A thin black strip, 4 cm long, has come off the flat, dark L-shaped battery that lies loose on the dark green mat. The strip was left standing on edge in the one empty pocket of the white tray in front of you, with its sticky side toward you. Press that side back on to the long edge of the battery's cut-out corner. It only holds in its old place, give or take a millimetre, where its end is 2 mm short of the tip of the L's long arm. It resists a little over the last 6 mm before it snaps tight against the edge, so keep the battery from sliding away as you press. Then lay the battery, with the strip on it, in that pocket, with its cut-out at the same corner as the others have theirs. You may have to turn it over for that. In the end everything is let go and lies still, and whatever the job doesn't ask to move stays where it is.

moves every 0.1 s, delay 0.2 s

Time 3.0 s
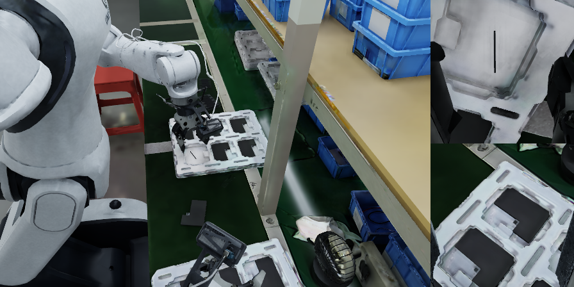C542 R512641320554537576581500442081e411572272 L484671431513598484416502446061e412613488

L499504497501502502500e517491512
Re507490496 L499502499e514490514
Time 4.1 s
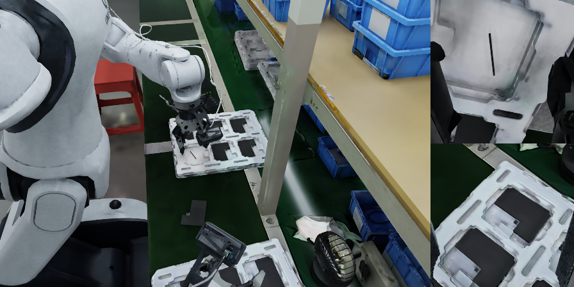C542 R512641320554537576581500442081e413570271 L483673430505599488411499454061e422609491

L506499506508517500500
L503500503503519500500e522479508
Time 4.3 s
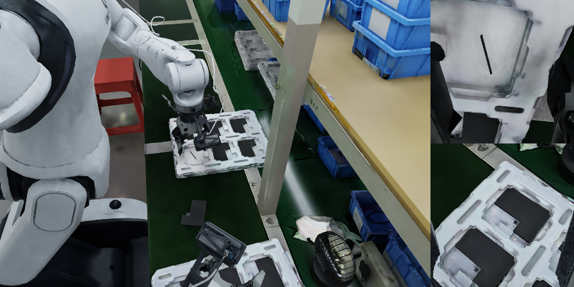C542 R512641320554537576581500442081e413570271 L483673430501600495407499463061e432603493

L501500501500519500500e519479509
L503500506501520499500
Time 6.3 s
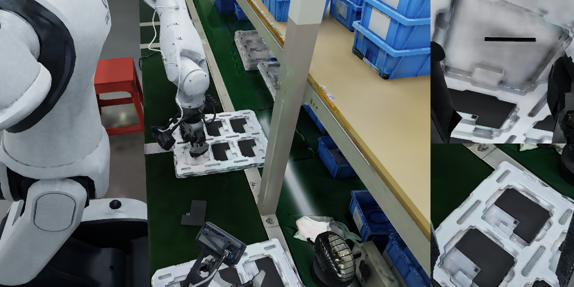C542 R512641320554537576581500442081e413570271 L483674431500600499444501583061e460570497

L500500502501520500500
L498500501501520500500e515472480
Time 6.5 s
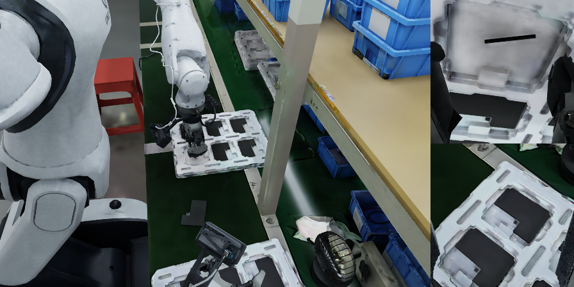C542 R512641320554537576581500442081e413570271 L483674431500600499460501592061e463563494

L501500502500519499500e515469477
L502500505501520499500
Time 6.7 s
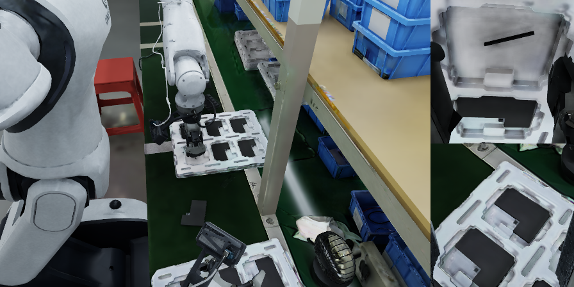C542 R512641320554537576581500442081e413570271 L482674431500600499471501596061e465561492

L500500505502520500500
L500500502501519500500
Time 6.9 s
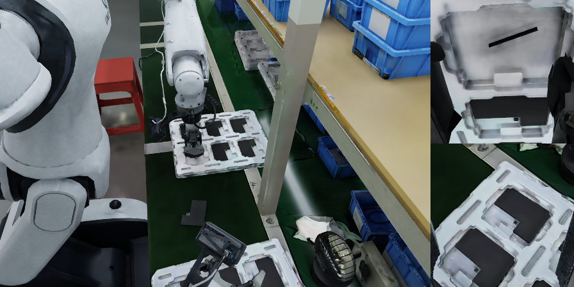C542 R512641320554537576581500442081e413570271 L482674431500600498487502599061e469553487

L501500502501519500500
L501501502501519500500e506485482
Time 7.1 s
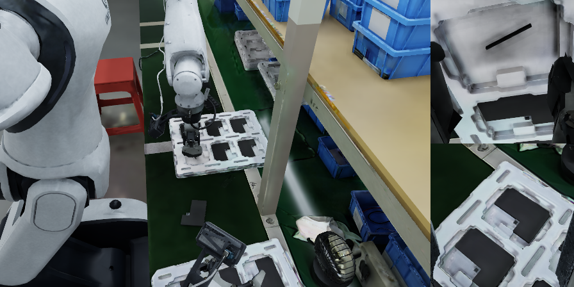C542 R512641320554537576581500442081e413570271 L482674432500600499502501600061e470550484

L501501502501519499500
L501500503501519499500
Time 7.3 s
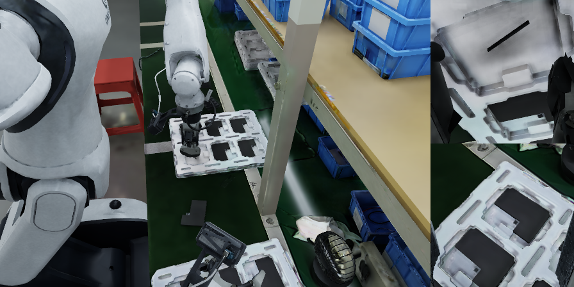C542 R512641320554537576581500442081e413570271 L481674432499600499516501599061e471547481

L500500502500519500500
L499501502500519500500
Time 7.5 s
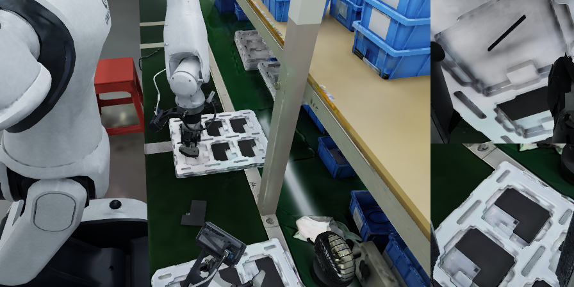C542 R512641320554537576581500442081e413570271 L482674432500600499529501596061e472545477

L499501502501519500500
L499501501501520500500
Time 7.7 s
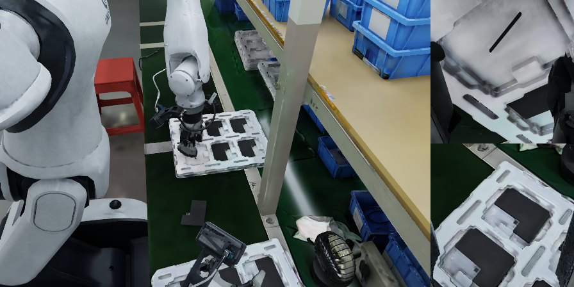C542 R512641320554537576581500442081e413570271 L482674432500600499542501591061e473543475

L500501501501519500500
L501501502501519500500
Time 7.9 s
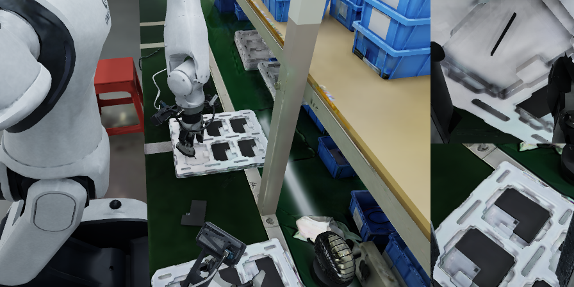C542 R512641320554537576581500442081e413570271 L481675433500600499555501584061e473541472

L501501501500519500500
L501501501500519500500
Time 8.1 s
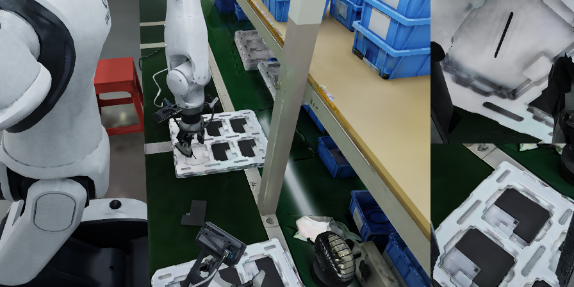C542 R512641320554537576581500442081e413570271 L481675433499600499563501577061e473540470

L501501502501517500500
L501500501501515499500
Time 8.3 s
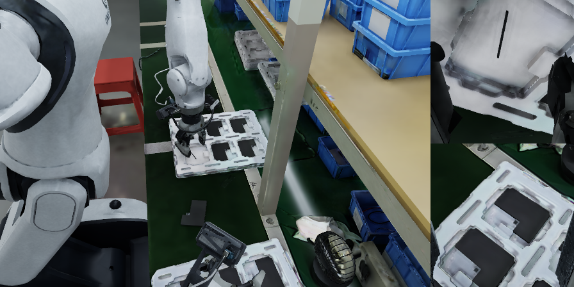C542 R512641320554537576581500442081e413570271 L481675433499600499576501565061e474539467

L500500501500508499500
hold
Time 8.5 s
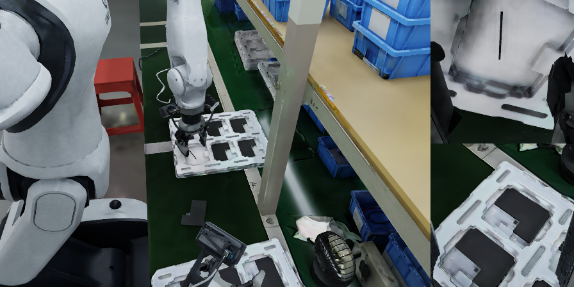C542 R512641320554537576581500442081e413570271 L481675433499600499582501557061e474539465

hold
hold
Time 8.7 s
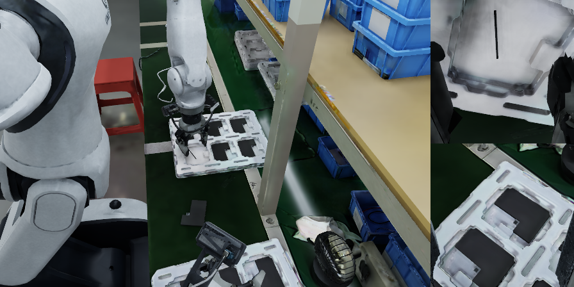C542 R512641320554537576581500442081e413570271 L482675434500600500585500552061e474538464

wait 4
L500504500500500500460
L499508501500500500460
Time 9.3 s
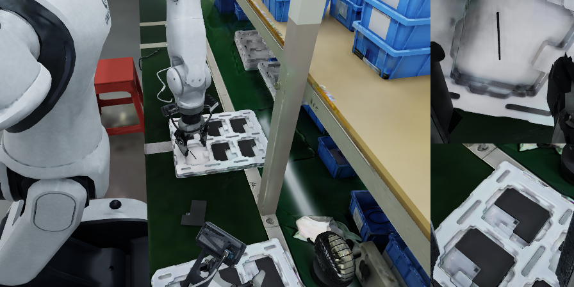C542 R512641320554537576581500442081e413570271 L481675434500600500586500552061e474538464

L499511501500500500462
L499510501500500500480
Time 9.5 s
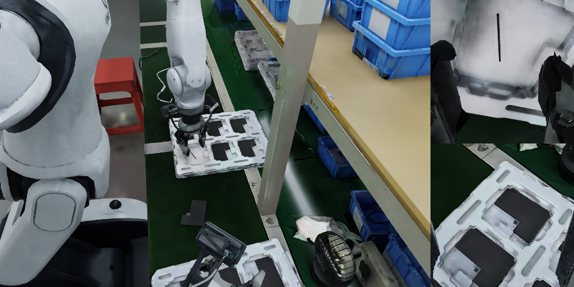C542 R512641320554537576581500442081e413570271 L481676434500600500586500552040e474539464

L500509500500500500491
L500508500
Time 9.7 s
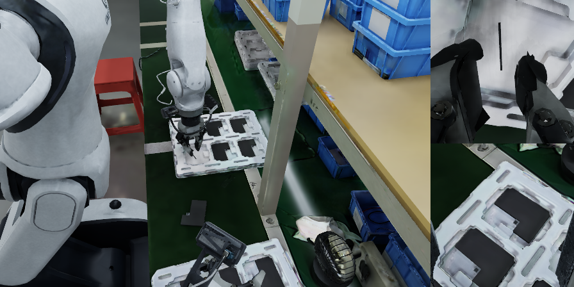C542 R512641320554537576581500442081e413570271 L481678434500600499586501552016e474540464

L501506500
L501505500
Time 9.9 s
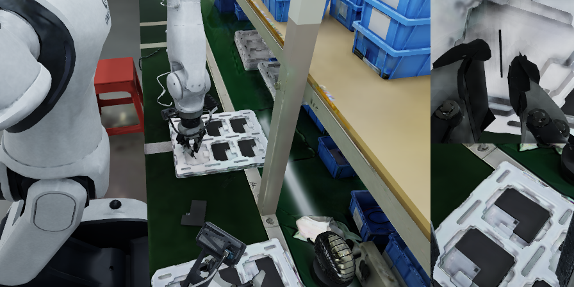C542 R512641320554537576581500442081e413570271 L480680434499600499586501552010e474542464

L501506499
L500506499
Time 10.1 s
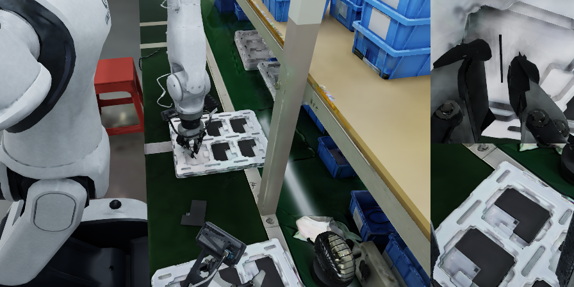C542 R512641320554537576581500442081e413570271 L480681434499600499586501552010e474543464

L500504499
hold
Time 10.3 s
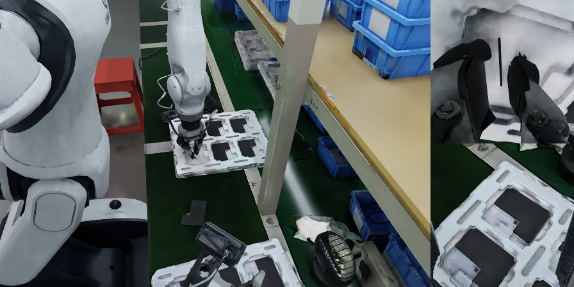C542 R512641320554537576581500442081e413570271 L480682434499600499586501552010e474544463

hold
hold
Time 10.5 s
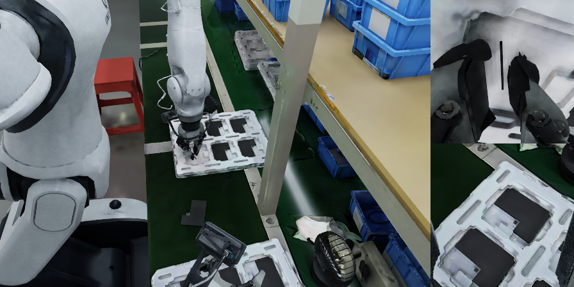C542 R512641320554537576581500442081e413570271 L480682434499600499586501552010e474544463

L501501500500500500490
L501500500500500500490
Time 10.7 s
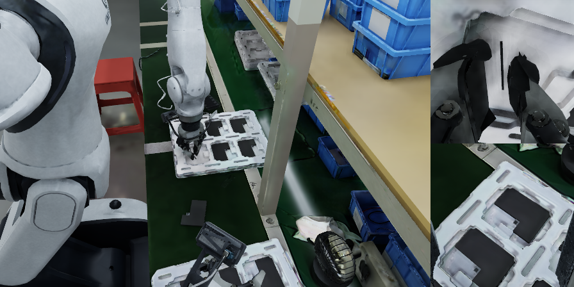C542 R512641320554537576581500442081e413570271 L480682434499600499586501552010e474544463

hold
hold
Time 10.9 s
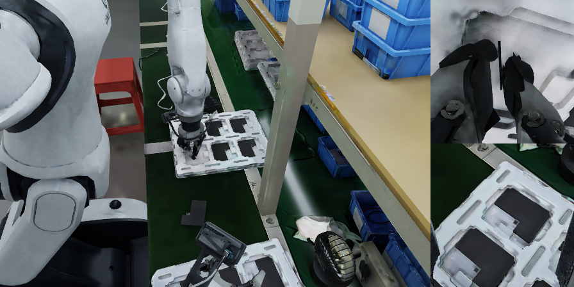C542 R512641320554537576581500442081e413570271 L481683434499600499586501552002e474544463

hold
hold
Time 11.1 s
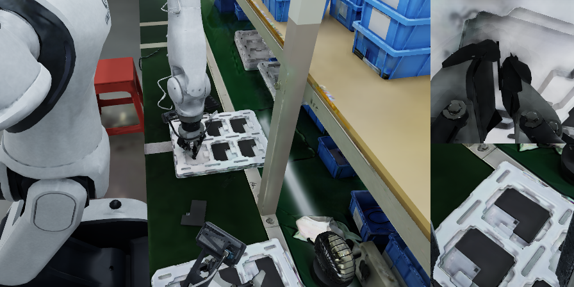C542 R512641320554537576581500442081e413570271 L481683434499600499586501552001e474544463

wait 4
L500493500
L500485500
L499485498500491500500
L499489496500483500500
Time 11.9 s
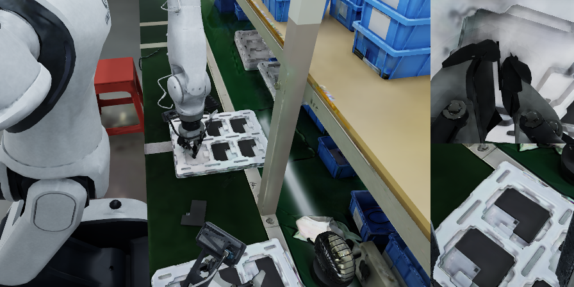C542 R512641320554537576581500442081e413570271 L481682434499600500586501551001e474544463

L498491491500481500500
L497490487499480500500
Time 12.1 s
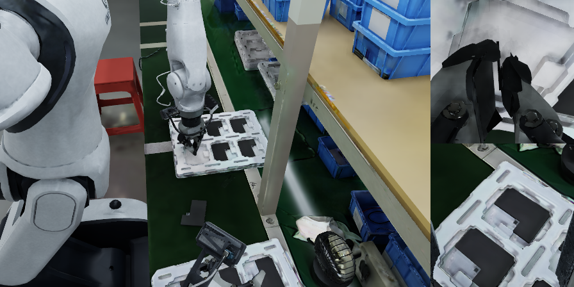C542 R512641320554537576581500442081e413570271 L481678434500600500581500559001e474541465

L496492483499480500500
L496494482499480501500
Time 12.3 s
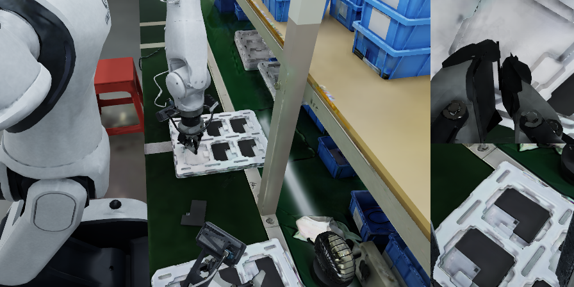C542 R512641320554537576581500442081e413570271 L481676432500600501571500570001e474541467

L496495481499481501500
L498496482499481500500
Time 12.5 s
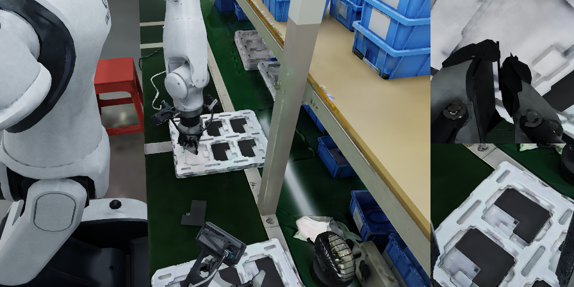C542 R512641320554537576581500442081e413570271 L480675429500600501560500580001e474541468

L498497481499480500500
L497497481499480500500
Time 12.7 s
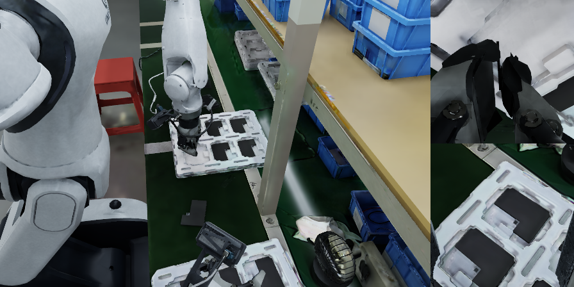C542 R512641320554537576581500442081e413570271 L480674426499600500548500588001e474543469

L498498481499480500500
L497498481499480500500
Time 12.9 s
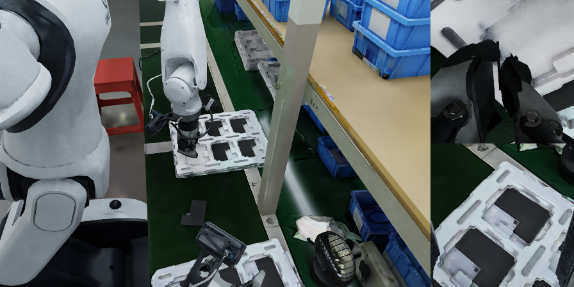C542 R512641320554537576581500442081e413570271 L480673422500600500535500594001e474546470

L497499481499480500500
L497499481499480500500
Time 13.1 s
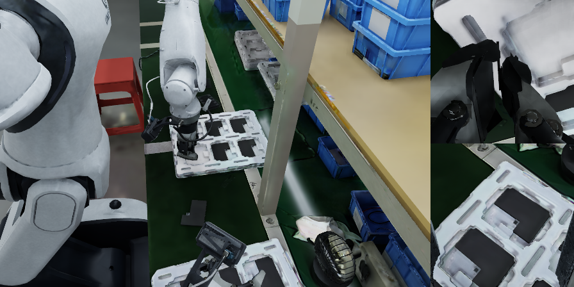C542 R512641320554537576581500442081e413570271 L479672419500600500521500598001e473549471

L497499481499480500500e500511494
L496499481499480501500e501507490
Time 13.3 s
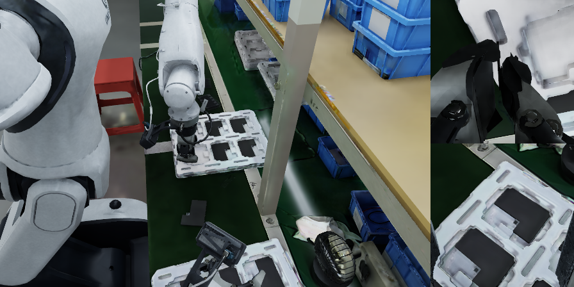C542 R512641320554537576581500442081e413570271 L479672415500600500506500600001e473553472

L500499483500481499500
L499500483500480500500
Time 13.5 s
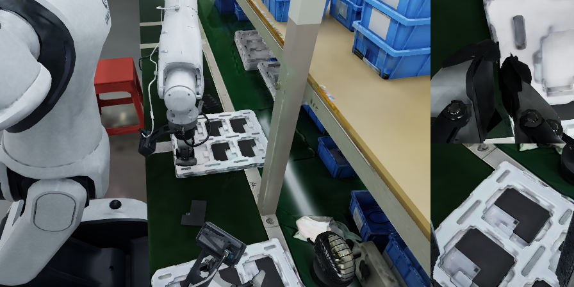C542 R512641320554537576581500442081e413570271 L478672411500600500490500600001e473556472

L496501481499480501500e500509489
L497501481499480500500e502501483
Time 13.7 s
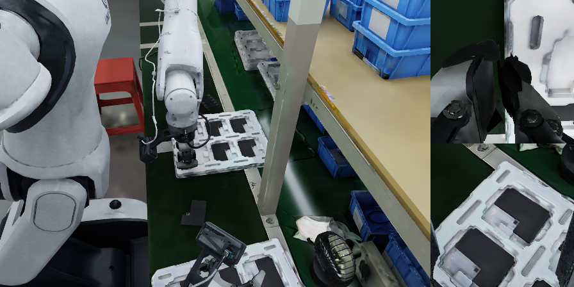C542 R512641320554537576581500442081e413570271 L479672408501600500476500597001e473558470

L500501484500482499500
L499502485501481500500
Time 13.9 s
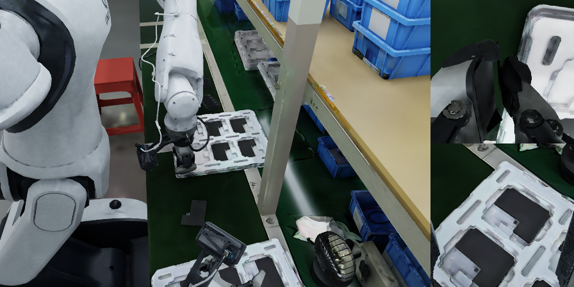C542 R512641320554537576581500442081e413570271 L478672404499600499461501592001e473560468

L498502483500480500500
L497502481499481500500e500505485
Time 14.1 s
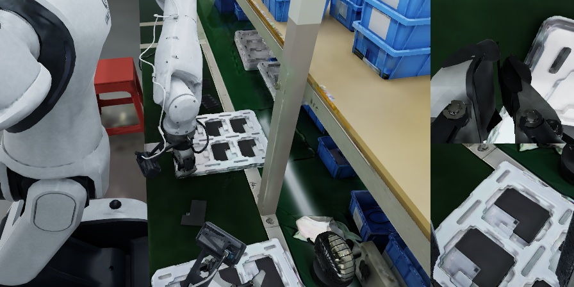C542 R512641320554537576581500442081e413570271 L478672401500600500449500586001e473561466

L497502482500481500500e499507486
L499503484501481499500
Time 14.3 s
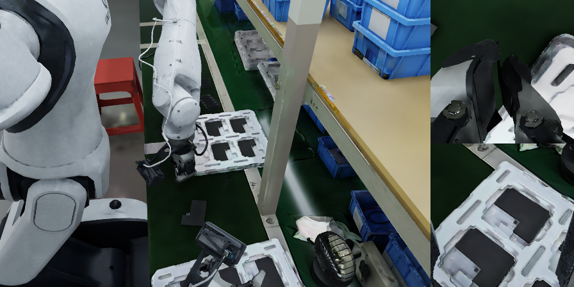C542 R512641320554537576581500442081e413570271 L478672398500600499437501577001e473563463

L498504483500480500500
L497504483499480501500
